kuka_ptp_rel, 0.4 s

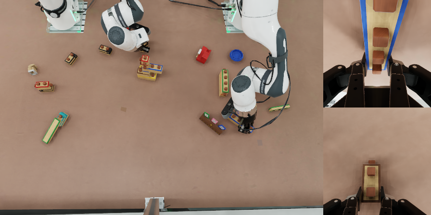R joints 42 23 16 -133 40 145 -134, 189 -67 24, -45 22 -87, 43 90 1, 32. L joints -43 42 34 -114 17 160 91, 654 465 24, 29 40 -87, -81 59 0, 32. Camera 885 16 1050, -32 2 -95, 1 100 2

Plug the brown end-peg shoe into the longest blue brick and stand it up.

R: PTP_REL {A1 0.01, A2 -0.16, A3 -0.01, A4 -0.04, A5 -0.04, A6 -0.11, A7 0.08}
R: GRIP(0.2)
L: PTP_REL {A1 -0.42, A2 -4.93, A3 0.16, A4 -0.98, A5 -0.47, A6 -3.44, A7 2.02}
L: GRIP(0.0)
